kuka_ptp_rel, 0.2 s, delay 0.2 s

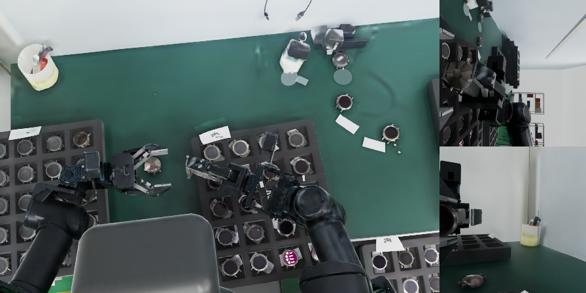R joints 11 -20 9 -89 -84 52 26, 338 -50 123, 44 90 -5, 0 -5 -100, 39. L joints -3 18 -26 -70 17 -25 -70, 337 9 125, 1 -100 -2, -100 -1 0, 74. Camera 68 -80 1245, 27 -3 -96, -10 -99 0

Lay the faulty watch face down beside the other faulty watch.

R: PTP_REL {A1 -0.38, A2 0.67, A3 0.52, A4 0.71, A5 0.30, A6 -0.26, A7 0.54}
R: GRIP(28.6)
L: PTP_REL {A1 -0.75, A2 0.30, A3 -1.95, A4 0.74, A5 1.26, A6 -0.75, A7 1.31}
L: GRIP(75.4)
